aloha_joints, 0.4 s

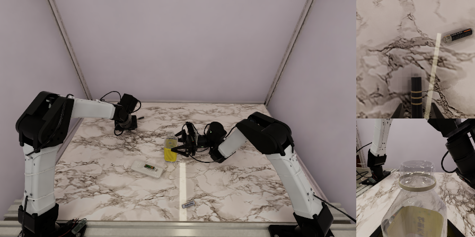R joints 38 139 68 81 -63 10, 306 24 101, -19 98 7, 98 19 -2, 60. L joints -24 121 82 -22 -19 -29, 479 260 35, 56 12 -82, 20 -98 0, 30. Camera -160 8 636, 76 -1 -65, 0 -100 2
[-0.412, 2.104, 1.428, -0.390, -0.329, -0.510, 0.31, 0.669, 2.428, 1.179, 1.415, -1.103, 0.170, 0.64]

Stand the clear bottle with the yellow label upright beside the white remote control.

[-0.412, 2.133, 1.400, -0.345, -0.322, -0.515, 0.31, 0.669, 2.432, 1.180, 1.426, -1.103, 0.170, 0.49]
